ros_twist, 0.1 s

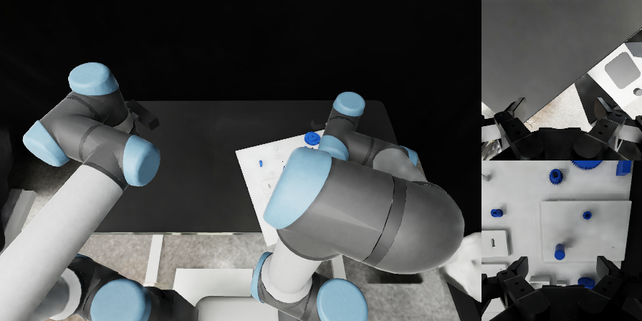R 455 -306 95, 1 0 -100, 28 -96 0, 85. L 326 253 288, -4 2 -100, -66 -75 1, 85. Camera -81 -32 942, 54 1 -84, 0 -100 -1

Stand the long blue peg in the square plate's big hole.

right_twist: {linear: {x: 0.000, y: 0.000, z: 0.000}, angular: {x: 0.00, y: 0.00, z: 0.00}}
right_gripper: {position: 0.085}
left_twist: {linear: {x: 0.000, y: 0.000, z: 0.000}, angular: {x: 0.00, y: 0.00, z: 0.00}}
left_gripper: {position: 0.085}
